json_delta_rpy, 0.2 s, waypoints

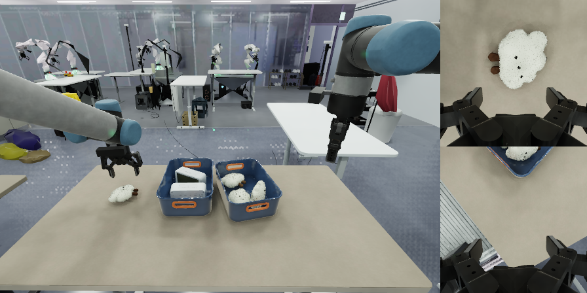R 397 -332 307, 0 0 -100, 85 -53 0, 85. L 619 351 87, 1 0 -100, -14 99 0, 85. Camera -78 -36 558, 90 0 -44, 0 -100 0

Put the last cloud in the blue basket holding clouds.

{"right": {"position": {"x": 0.1, "y": 0.0, "z": -0.2}, "grip": 0.99}, "left": {"position": {"x": -0.1, "y": 0.0, "z": -27.0}, "rotation": {"roll": 0.1, "pitch": 0.3, "yaw": 0.0}}}
